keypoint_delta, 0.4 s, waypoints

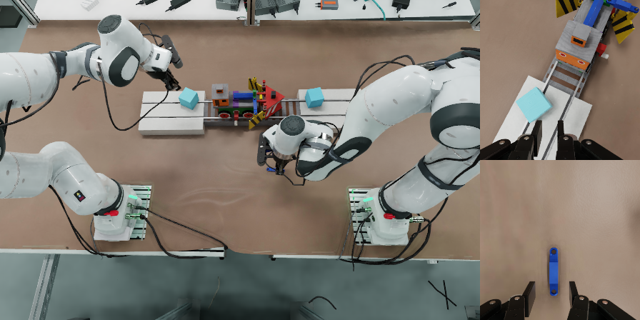R 138 1093 396, -1 100 0, 12 0 99, 43. L -258 892 649, 28 95 13, 42 0 -91, 21. Camera 1157, -2 93 36, 100 2 0

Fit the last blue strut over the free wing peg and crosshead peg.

R499513501500501504499501495 L500500500498500504502500496
